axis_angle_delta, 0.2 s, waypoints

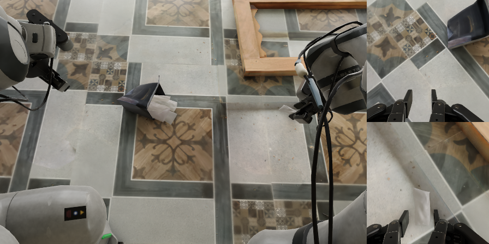R 498 -318 19, 11 30 -95, 94 -35 0, 43. L 350 370 202, 18 -10 -98, -50 -87 0, 33. Camera 3 -2 862, 41 5 -91, 18 -98 3

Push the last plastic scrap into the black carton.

right position: -0.2 -0.1 -0.7; rotation: -0.64 0.76 -0.06 0.3; gripper: 4.3
left position: 0.0 0.0 0.0; gripper: 3.2
